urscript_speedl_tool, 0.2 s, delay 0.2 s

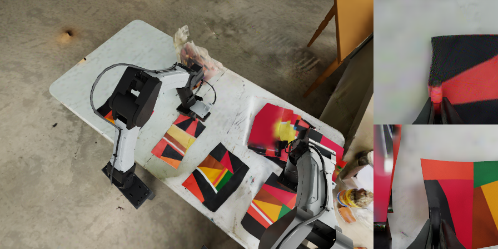R 361 711 105, 25 94 -22, -64 -1 -77, 9. L 34 767 396, 27 93 -25, -63 -3 -78, 9. Camera 787, 0 90 43, 100 0 0

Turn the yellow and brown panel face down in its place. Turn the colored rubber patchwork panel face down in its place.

speedl(in_tool([0.000, 0.000, 0.000, 0.00, 0.00, 0.00]), a=5) # right
rq_move(238) # right
speedl(in_tool([0.034, 0.010, -0.083, 0.01, 0.01, 0.01]), a=5) # left
rq_move(249) # left
